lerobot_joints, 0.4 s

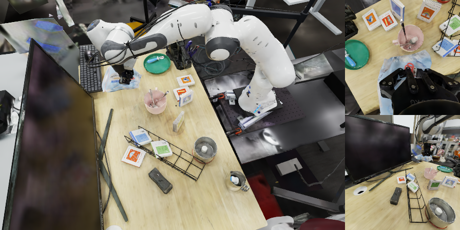R joints -11 46 -13 -64 12 92 5, 643 -206 174, -26 15 -95, 48 88 1, 14. Camera 626 513 991, -14 -50 -86, -96 27 0
{"j1.pos": -10.8, "j2.pos": 46.0, "j3.pos": -13.1, "j4.pos": -63.8, "j5.pos": 12.5, "j6.pos": 91.7, "j7.pos": 4.9, "grip.pos": 15}

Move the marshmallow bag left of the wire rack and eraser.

{"j1.pos": -4.2, "j2.pos": 35.3, "j3.pos": -12.3, "j4.pos": -79.1, "j5.pos": 11.1, "j6.pos": 97.1, "j7.pos": 8.8, "grip.pos": 0}
